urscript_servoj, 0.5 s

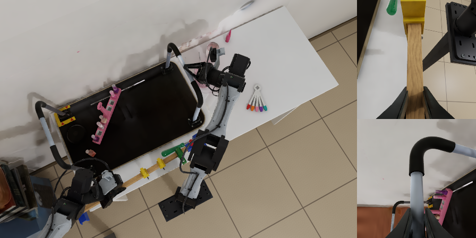R joints -49 117 103 -53 -80 11, 409 -464 255, 79 60 -17, 0 -27 -96, 15. L joints -46 81 42 -16 36 23, 153 -55 95, -11 -74 -67, -97 -6 23, 16. Camera 15 -224 1249, 23 -12 -97, -45 -89 0
servoj([-0.8467, 2.0375, 1.7901, -0.9238, -1.3897, 0.1840]) # right
rq_move(215) # right
servoj([-0.8098, 1.4213, 0.7300, -0.2794, 0.6322, 0.3940]) # left
rq_move(213) # left

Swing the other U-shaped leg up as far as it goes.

servoj([-0.8478, 2.0411, 1.7885, -0.9571, -1.4087, 0.1692]) # right
rq_move(255) # right
servoj([-0.8050, 1.4189, 0.7398, -0.2917, 0.6357, 0.3912]) # left
rq_move(255) # left
